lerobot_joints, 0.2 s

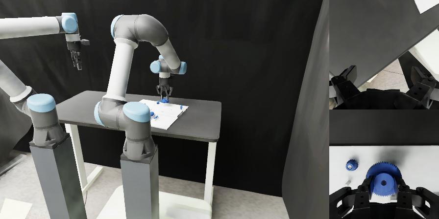R joints -190 -63 101 -128 -90 1, 617 -221 68, 0 0 -100, -20 -98 0, 31. L joints -204 -118 115 -88 -89 18, 330 253 326, 2 1 -100, -67 -74 -3, 85. Camera -807 -576 585, 90 22 -38, 24 -97 -1
{"right_j1.pos": -189.8, "right_j2.pos": -62.7, "right_j3.pos": 100.5, "right_j4.pos": -127.5, "right_j5.pos": -90.0, "right_j6.pos": 1.4, "right_grip.pos": 37, "left_j1.pos": -204.1, "left_j2.pos": -117.5, "left_j3.pos": 114.9, "left_j4.pos": -88.4, "left_j5.pos": -88.9, "left_j6.pos": 17.7, "left_grip.pos": 100}

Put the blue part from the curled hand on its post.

{"right_j1.pos": -187.5, "right_j2.pos": -63.2, "right_j3.pos": 100.6, "right_j4.pos": -127.4, "right_j5.pos": -90.0, "right_j6.pos": 3.5, "right_grip.pos": 0, "left_j1.pos": -204.1, "left_j2.pos": -117.5, "left_j3.pos": 114.9, "left_j4.pos": -88.4, "left_j5.pos": -88.9, "left_j6.pos": 17.7, "left_grip.pos": 100}
